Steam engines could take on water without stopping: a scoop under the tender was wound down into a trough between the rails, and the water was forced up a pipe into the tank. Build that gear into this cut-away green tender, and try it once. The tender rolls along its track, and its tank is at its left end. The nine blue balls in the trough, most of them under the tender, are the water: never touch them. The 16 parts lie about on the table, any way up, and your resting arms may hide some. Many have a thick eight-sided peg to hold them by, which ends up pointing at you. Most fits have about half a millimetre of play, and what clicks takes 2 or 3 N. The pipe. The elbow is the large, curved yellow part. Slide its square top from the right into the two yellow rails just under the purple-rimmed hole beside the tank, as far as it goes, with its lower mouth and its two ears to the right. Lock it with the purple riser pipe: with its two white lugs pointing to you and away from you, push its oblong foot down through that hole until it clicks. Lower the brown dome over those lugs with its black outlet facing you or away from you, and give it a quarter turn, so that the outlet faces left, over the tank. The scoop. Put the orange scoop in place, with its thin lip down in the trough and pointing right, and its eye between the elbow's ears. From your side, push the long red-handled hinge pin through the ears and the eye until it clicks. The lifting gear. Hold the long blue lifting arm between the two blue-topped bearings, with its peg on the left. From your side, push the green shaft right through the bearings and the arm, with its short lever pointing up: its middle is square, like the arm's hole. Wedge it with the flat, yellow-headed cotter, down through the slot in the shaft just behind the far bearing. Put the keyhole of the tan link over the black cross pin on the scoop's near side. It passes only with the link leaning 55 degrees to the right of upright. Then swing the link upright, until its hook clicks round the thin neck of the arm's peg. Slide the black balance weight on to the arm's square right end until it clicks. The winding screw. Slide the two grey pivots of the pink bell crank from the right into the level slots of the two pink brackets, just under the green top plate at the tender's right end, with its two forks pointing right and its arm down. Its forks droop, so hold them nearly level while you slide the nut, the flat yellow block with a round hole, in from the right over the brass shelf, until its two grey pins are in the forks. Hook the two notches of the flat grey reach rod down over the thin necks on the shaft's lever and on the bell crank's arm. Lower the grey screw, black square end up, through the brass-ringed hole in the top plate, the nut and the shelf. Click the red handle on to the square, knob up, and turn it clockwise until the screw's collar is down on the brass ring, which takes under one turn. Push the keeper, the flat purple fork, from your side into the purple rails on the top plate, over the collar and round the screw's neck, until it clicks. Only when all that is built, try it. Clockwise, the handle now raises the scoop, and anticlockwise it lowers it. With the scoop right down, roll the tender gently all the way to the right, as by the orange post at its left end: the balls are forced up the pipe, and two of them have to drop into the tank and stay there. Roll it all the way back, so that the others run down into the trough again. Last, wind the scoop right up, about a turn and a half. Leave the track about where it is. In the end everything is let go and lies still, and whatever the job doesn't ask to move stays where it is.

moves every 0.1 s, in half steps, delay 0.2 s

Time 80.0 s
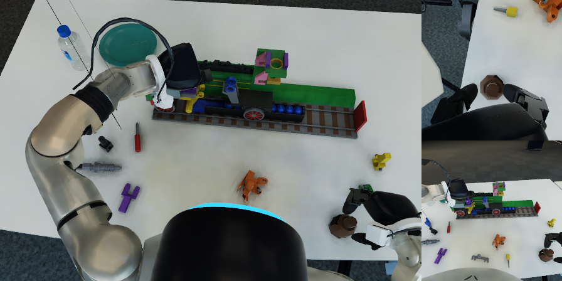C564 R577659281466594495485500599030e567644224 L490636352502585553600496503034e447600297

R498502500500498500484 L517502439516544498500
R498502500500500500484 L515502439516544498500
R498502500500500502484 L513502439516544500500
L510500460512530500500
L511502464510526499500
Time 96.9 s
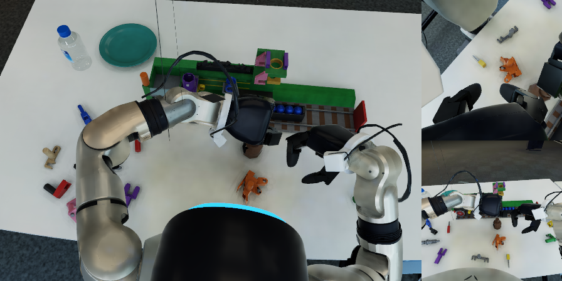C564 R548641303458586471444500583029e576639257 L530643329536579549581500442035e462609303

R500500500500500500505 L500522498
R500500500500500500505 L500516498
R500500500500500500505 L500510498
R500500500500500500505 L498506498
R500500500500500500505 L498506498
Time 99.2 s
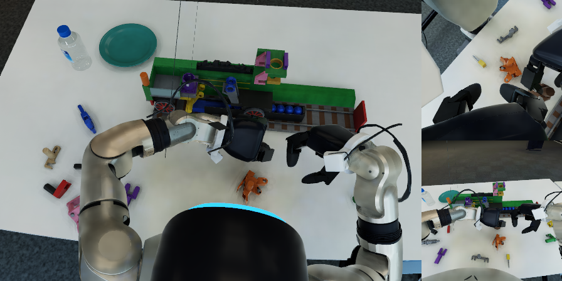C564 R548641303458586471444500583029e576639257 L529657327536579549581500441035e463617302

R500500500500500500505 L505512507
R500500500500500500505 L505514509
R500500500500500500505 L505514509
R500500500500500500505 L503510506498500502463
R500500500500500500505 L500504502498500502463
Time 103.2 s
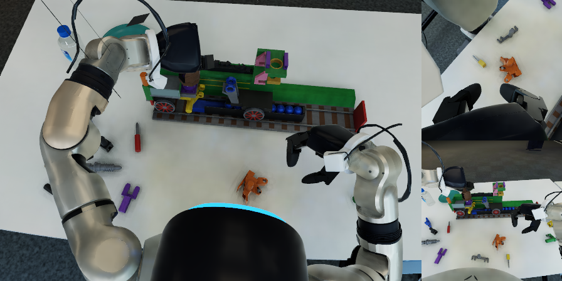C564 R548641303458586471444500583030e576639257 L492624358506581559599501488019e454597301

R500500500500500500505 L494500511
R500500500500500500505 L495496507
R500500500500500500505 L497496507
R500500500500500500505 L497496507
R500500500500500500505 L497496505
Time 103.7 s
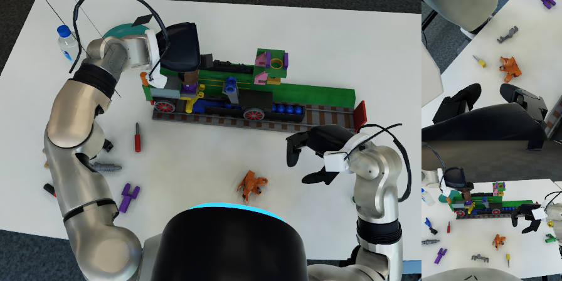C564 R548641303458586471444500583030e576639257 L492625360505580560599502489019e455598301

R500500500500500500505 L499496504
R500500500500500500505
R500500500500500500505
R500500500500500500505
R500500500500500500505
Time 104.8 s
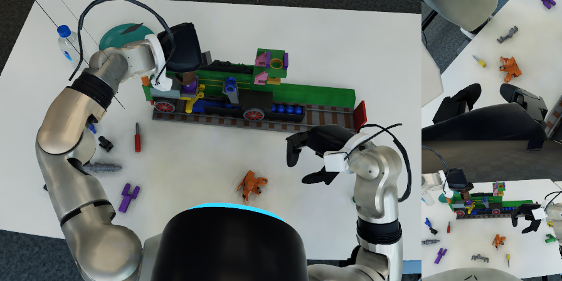C564 R548641303458586471444500583030e576639257 L490626361492579561599502511019e451600299

R500500500500500500505 L506488499501460496490
R500500500500500500505 L502490500501458496490
R500500500500500500505 L504492499502458498490
R500500500500500500505 L504492499502458498490
R500500500500500500505 L502492500502460498490
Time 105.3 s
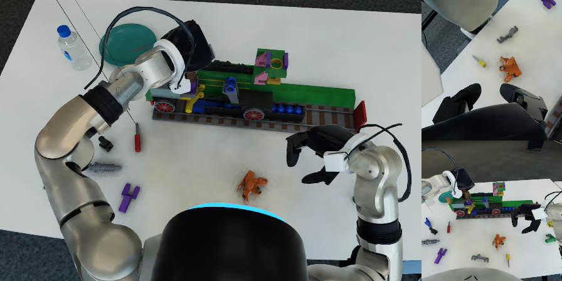C564 R548641303458586471444500583030e576639257 L491626360473579555591501542019e450603299

R500500500500500500505 L498492500504462499490
R500500500500500500505 L496494501504476499490
R500500500500500500505 L496492501504488501490
R500500500500500500505 L498492500
R500500500500500500505 L500494500
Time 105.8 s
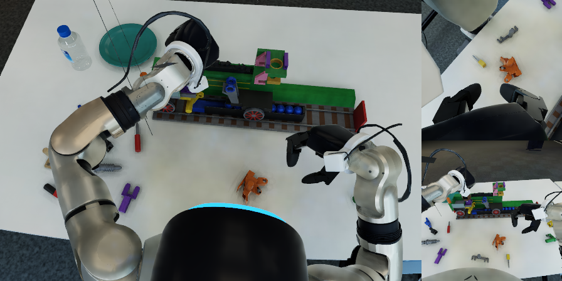C564 R548641303458586471444500583030e576639257 L491626360462579548579501561019e453605301

R500500500500500500505 L504492501
R500500500500500500505 L504492501
R500500500500500500505 L502494500
R500500500500500500505 L500494500
R500500500500500500505 L500496500
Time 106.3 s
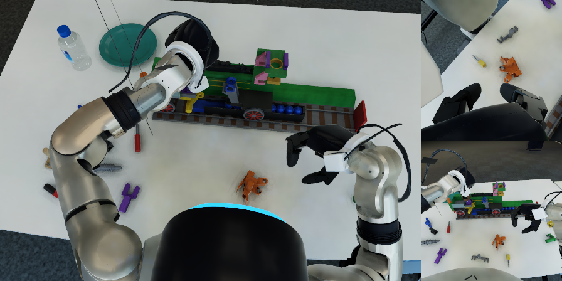C564 R548641303458586471444500583030e576639257 L491625360461579548579501562019e453605301

R500500500500500500505
R500500500500500500505
R500500500500500500505
R500500500500500500505
R500500500500500500505
R500500500500500500505 L502502500498502498490
R500500500500500500505 L502506500497502496490
R500500500500500500505 L502508500
R500500500500500500505 L500510498
R500500500500500500505 L500506498
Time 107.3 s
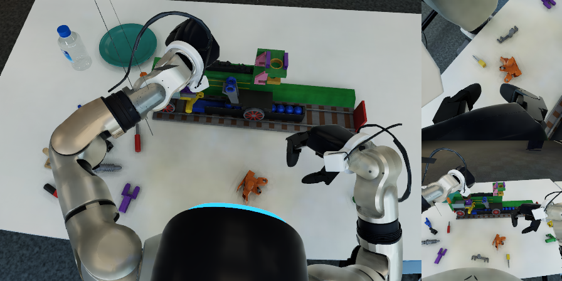C564 R548641303458586471444500583030e576639257 L491625360463579549580500561019e453605301

R500500500500500500505 L500504498
R500500500500500500505
R500500500500500500505
R500500500500500500505
R500500500500500500505
R500500500500500500505
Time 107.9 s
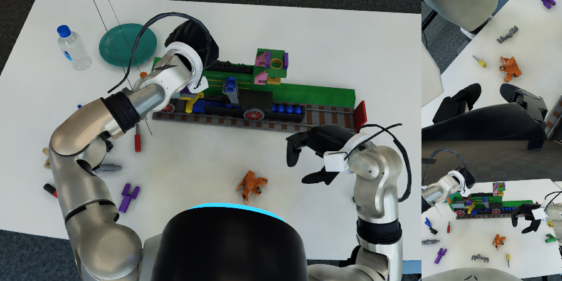C564 R548641303458586471444500583030e576639257 L491626360463579548579500561019e453605300

R500500500500500500505
R500500500500500500505 L502502502
R500500500500500500505 L500502502502502500490
R500500500500500500505 L500504502
R500500500500500500505 L500506500
R500500500500500500505 L500506502
R500500500500500500505 L500504502
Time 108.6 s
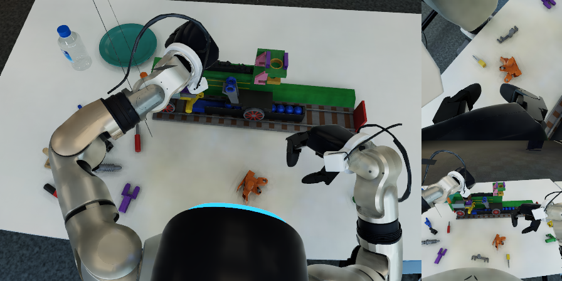C564 R548641303458586471444500583030e576639257 L491627360464580549580499560019e453606300

R500500500500500500505 L500504502
R500500500500500500505 L500506500
R500500500500500500505 L500510500
R500500500500500500505 L502512500
R500500500500500500505 L502510502
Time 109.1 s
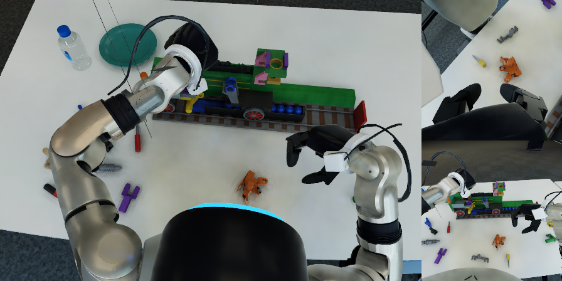C564 R548641303458586471444500583030e576639257 L491628360464580549580499561019e453606300

R500500500500500500505 L502508502
R500500500500500500505 L502508500
R500500500500500500505 L502510500
R500500500500500500505 L500510500
R500500500500500500505 L502512500
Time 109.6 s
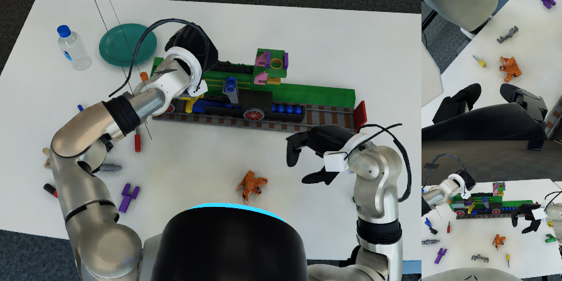C564 R548641303458586471444500583030e576639257 L491628360465579549580498561019e453607300

R500500500500500500505 L502510500
R500500500500500500505 L502508502
R500500500500500500505 L500506502
R500500500500500500505 L500506502
R500500500500500500505 L502506500
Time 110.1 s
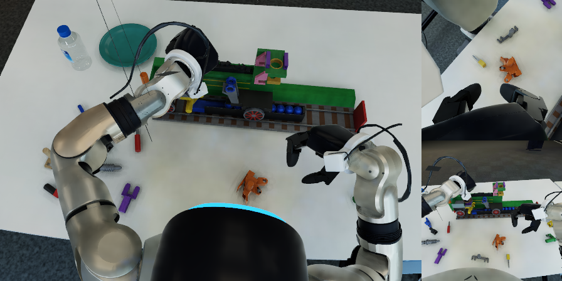C564 R548641303458586471444500583030e576639257 L491630360465580549580498560019e453608300

R500500500500500500505 L502504500
R500500500500500500505 L502504500
R500500500500500500505 L500506500
R500500500500500500505 L502504500
R500500500500500500505 L502504500
R500500500500500500505 L500500500
R500500500500500500505
R500500500500500500505
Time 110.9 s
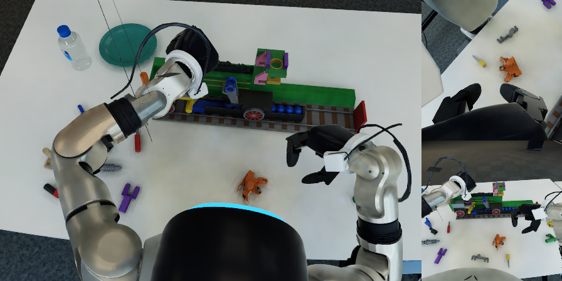C564 R548641303458586471444500583030e576639257 L491630360464579550580499560019e452608300

R500500500500500500505
R500500500500500500505 L500500500500514500490
R500500500500500500505 L500502500502530500490
R500500500500500500505 L500502500502540500490
R500500500500500500505 L502502500500542498490
R500500500500500500505 L502502498498544498490
R500500500500500500505 L501502496496544499490
R500500500500500500505 L501502496496544499490
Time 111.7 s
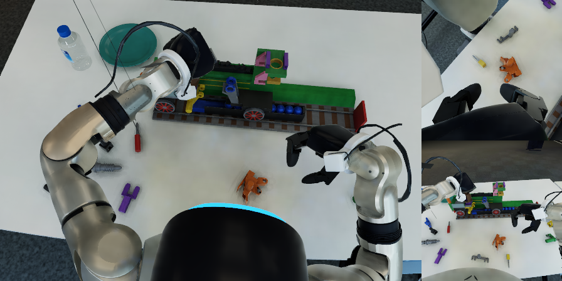C564 R548641303458586471444500583030e576639257 L491630361479577560593498536019e450606299

R500500500500500500505 L499504496496544501490
R500500500500500500505 L499504496498544500490
R500500500500500500505 L501504496498544500490
R500500500500500500505 L499504496498542500490
R500500500500500500505 L499504496498542500490
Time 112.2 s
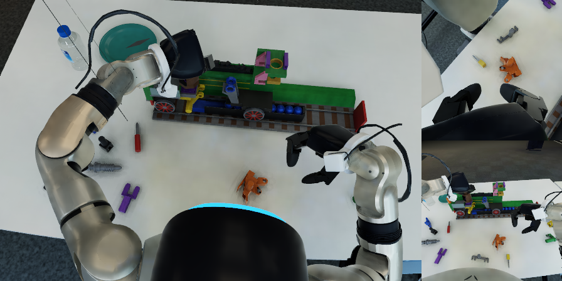C564 R548641303458586471444500583030e576639257 L491630361500578563600498503019e451603299

R500500500500500500505 L499504496498528500490
R500500500500500500505 L496504499496512501490
R500500500500500500505 L498504498
L498504498
hold
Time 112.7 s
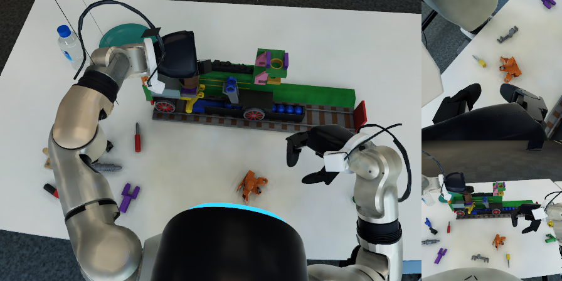C564 R548641303458586471444500583030e576639257 L492630361511578562599498484019e455601301

hold
hold
hold
hold
hold
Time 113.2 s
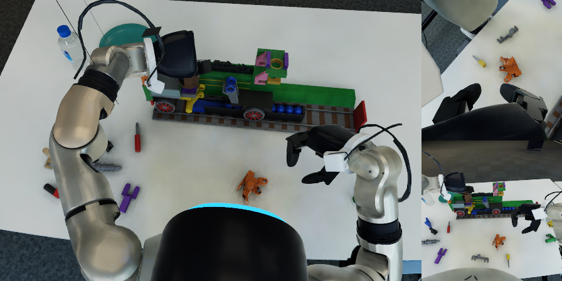C564 R548641303458586471444500583030e576639257 L491630361511578561599498484019e455601301

L500500498502500498523
L500498498506500497523
L500496498506500497516
L500494502504498497512
L501496504502484498509
L501496504504468497507
L504490501504460497506
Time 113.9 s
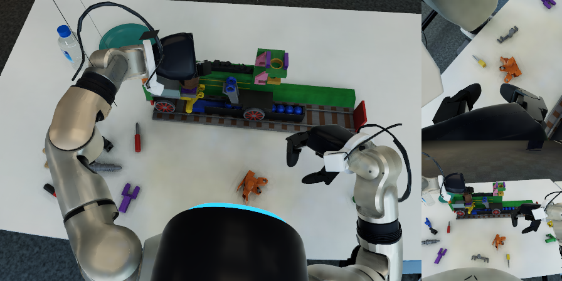C564 R548641303458586471444500583030e576639257 L491631360510578562599498486030e453601300

L502490502504458497506
L503490504504456497505
L501488504504456497505
L499486504504456497505
L499484504505456495505
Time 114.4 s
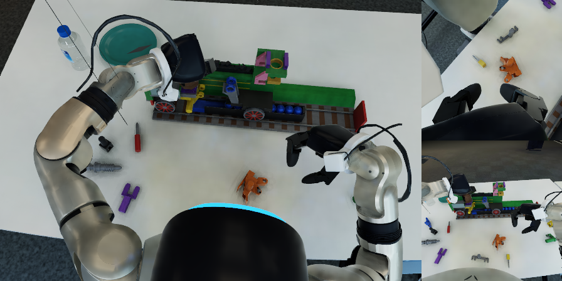C564 R548641303458586471444500583030e576639257 L491632360489578562599500517032e449605298

L497484507505454495505
L497484507507454495505
L497484507507454495500
L495484507508454497500
L495484507508470497500
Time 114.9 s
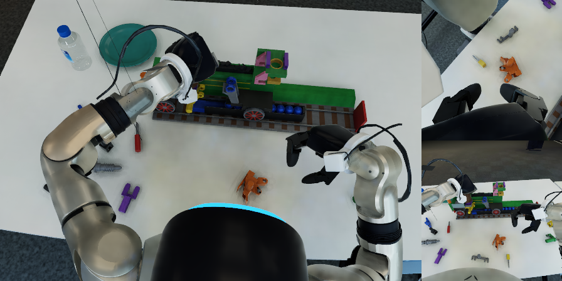C564 R548641303458586471444500583030e576639257 L492632359470578555588500547032e450607299

L495482507508484497500
L495484505508494499465
L497484505508496499465
L497484507508498499471
L497484507506498499471
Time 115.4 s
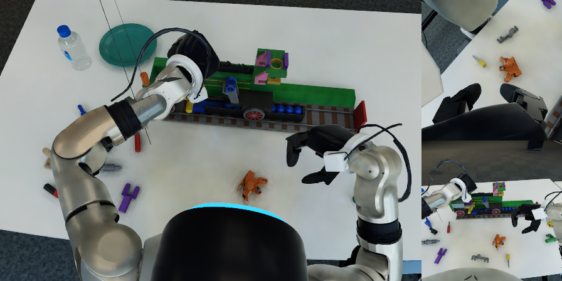C564 R548641303458586471444500583030e576639257 L492632359464578551582500558032e452609300

L499486504506498497472
L499488504
L498492502504498499476
L498496500500500500480
L498496500500500500480
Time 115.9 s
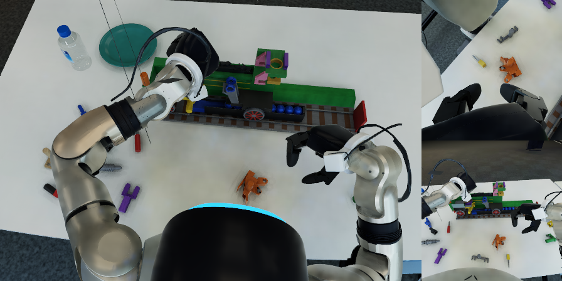C564 R548641303458586471444500583030e576639257 L491630360464577553581498558023e452608300

L498498502500500500480
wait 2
L500500502502516500490
L500502502502532498490
L500502500502540498482
L500504500500542498482
L500504500498544498482
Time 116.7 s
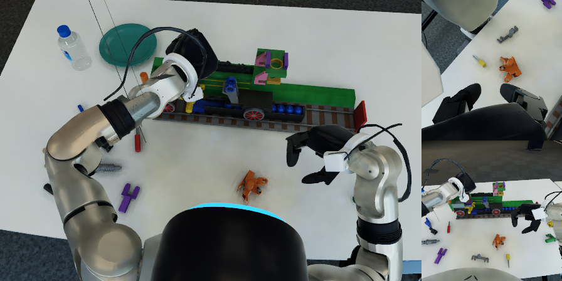C564 R548641303458586471444500583030e576639257 L492630360473576559589497545021e450607299

L500504498496544499490
L500504498496544499490
L500504498498544498490
L500506498498544500490
L500506498498544500490
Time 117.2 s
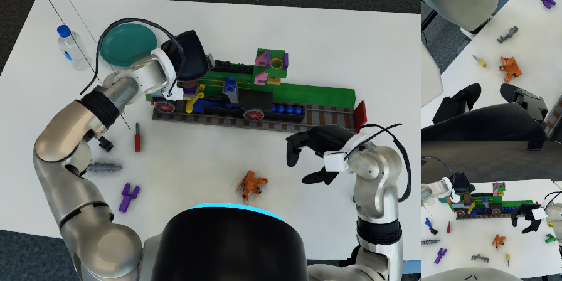C564 R548641303458586471444500583030e576639257 L492630360495576564599496513020e449604298

L500506498498544500490
L500506498498544500490
L500506500498528500490
L498506500498512500490
L500504500
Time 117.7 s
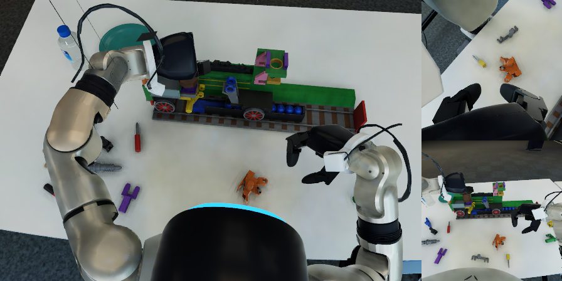C564 R548641303458586471444500583030e576639257 L492630360515577562598496481020e453601301

L500506500
L502504500
L502504500
L500504500
L500504500
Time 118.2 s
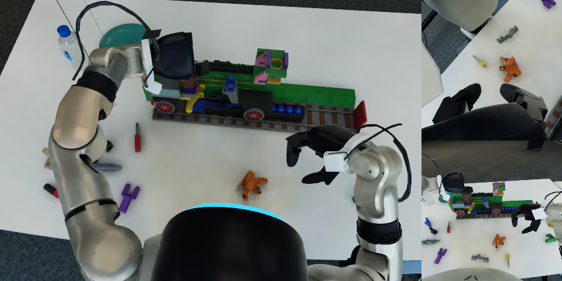C564 R548641303458586471444500583030e576639257 L492630360516577562598496480020e455601301

L500504500
L500504500
hold
L502504500500502500490
L502504498500506500490
L501504496500508500490
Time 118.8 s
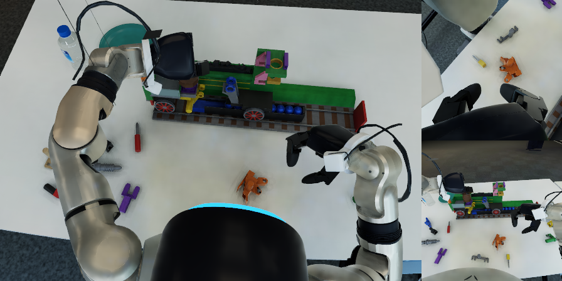C564 R548641303458586471444500583030e576639257 L492630360516576562598496479020e455601301

L503504493498508500490
L503504495498506500490
L503504495
L503504495
L503504495
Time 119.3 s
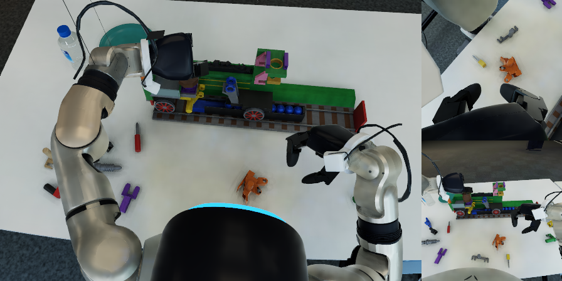C564 R548641303458586471444500583030e576639257 L492630360519576562597496476020e456601302

L503504495
L503504495
L503504495
L501504496
L502504498
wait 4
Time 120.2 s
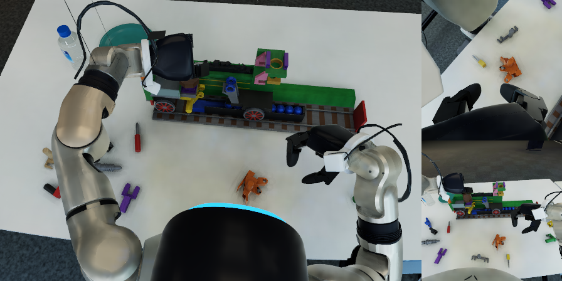C564 R548641303458586471444500583030e576639257 L492630360519576562597496475020e456601302

L500502498504506499490
L500502498510510499490
L500502500514514496490
L498500502516514496490
L498500502515514494490
L498500502515512494490
L499500504512508496490
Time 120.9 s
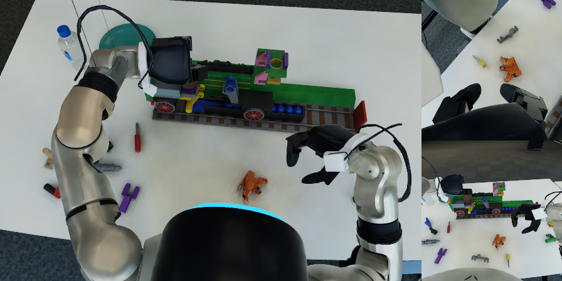C564 R548641303458586471444500583030e576639257 L492630359528571565594496465020e456602302

L499500504506502499490
hold
hold
hold
hold
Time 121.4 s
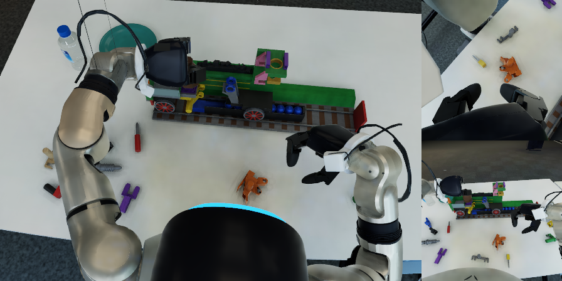C564 R548641303458586471444500583030e576639257 L492630359532567567592495461020e456602302

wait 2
L500498500
L500496498
L498498498502500500515
L498498498500500498515
L498496500500500498511
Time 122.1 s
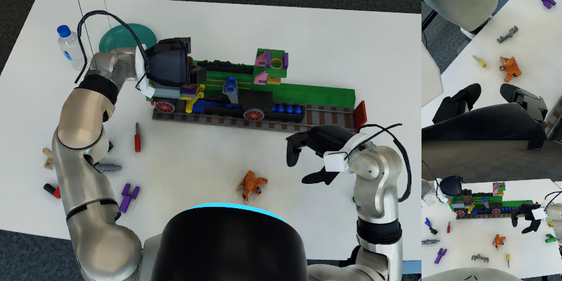C564 R548641303458586471444500583030e576639257 L492630359531567567592496461020e456602302

L500498500500500498508
L500498500500500500506
L502494500500500498505
L502494500500500498505
L502494500500500498505
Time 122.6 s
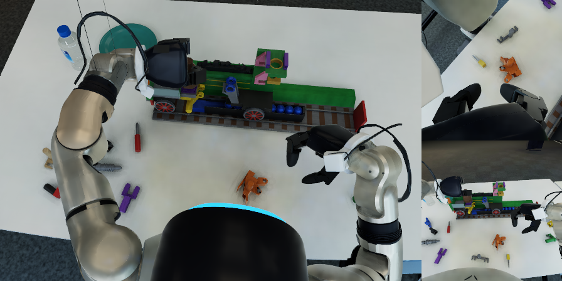C564 R548641303458586471444500583030e575640258 L492631359530567567592496462025e455602301

R484510502 L496484488502500500505
R470520504 L491472477
R452534505500500500505 L478476461500498498500
R442544506500500500505 L471490452498496498500
R444542506500500498505 L461510451498490498500
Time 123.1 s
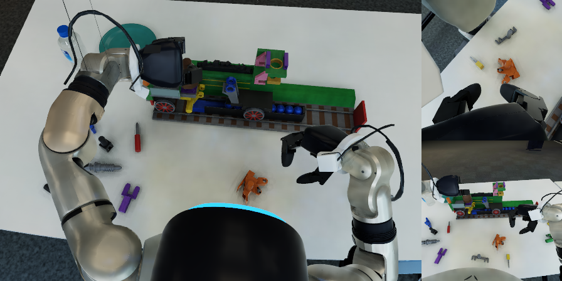C564 R544644303458586471443500582030e574641258 L488628356528567568593498464025e449601298

R450538505500500498505 L461520455500488500500
R458532502500500498505 L462524463502486500500
R464528501500500500505 L459522466502486500500
R470522500500500500505 L455524466502484498500
R472520502500500500505 L451524467502484500500
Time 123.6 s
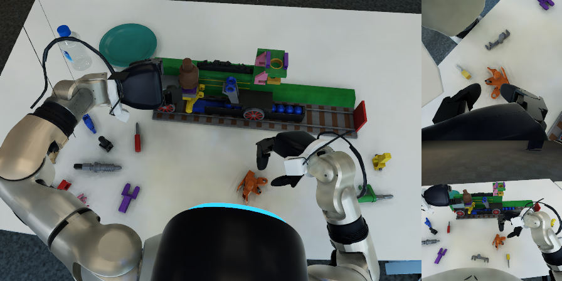C564 R533651305458586471443500582030e569645259 L476634346518570569597500476025e436601287

R482514501500502500505 L450526465504484499500
R490508499500502500505 L446528465504482499500
R496504499498500500505 L446530465502482500500
R496502499500500500505 L446528465502482502500
R496502499500500500505 L444528466502482502500
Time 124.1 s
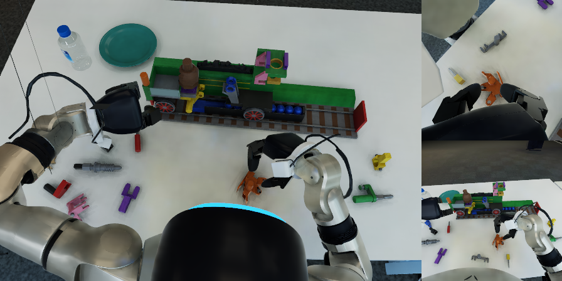C564 R530654305458586471444500583030e567647259 L462642338506571570600501490025e430600277

R496502499500500500505 L442530466502482502500
R498500498500498500505 L447528467502484502500
R498500498500498500505 L454524472500486502500
R498500498500500500505 L460518477500488502500
R498500498500500500505 L465516481500488502500
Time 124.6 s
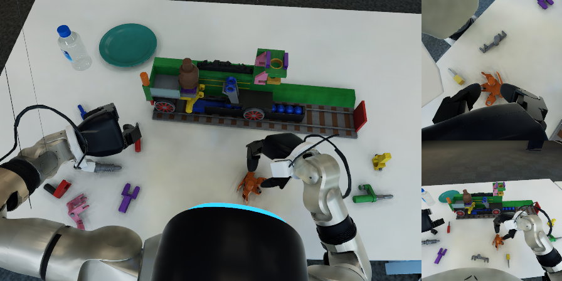C564 R530654305458586471444501583030e567647259 L450649330495572570600503503025e428599271

R500500500500500500505 L474510486502492502500
R502500500500500500505 L478508487502494500500
R502500500500500500505 L480508487500494500500
R500500500500500500505 L480510487498494502500
R500500500500500500505 L480508489500494502500
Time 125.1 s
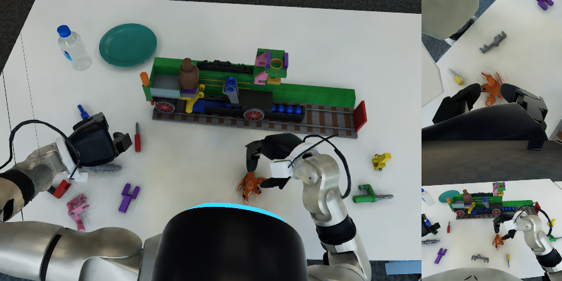C564 R530654305458586471444500583030e567647259 L446652327492572569600503509025e427598269

R500500500500500500505 L480508489
R500500500500500500505 L480508489500494502500
R500500500500500500505 L478506491498494502500
R500500500500500500505 L483504492
R500500500500500500505 L487504494
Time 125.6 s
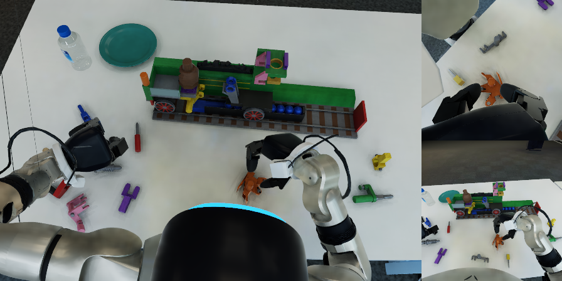C564 R530654305458586471444500583030e567647259 L443654325489572569599503512025e427599268

R500500500500500500505 L489504494
R500500500500500500505 L489502496
R500500500500500500505 L491502495
R500500500500500500505 L491502495
R500500500500500500505 L493500497
R500500500500500500505 L496500501
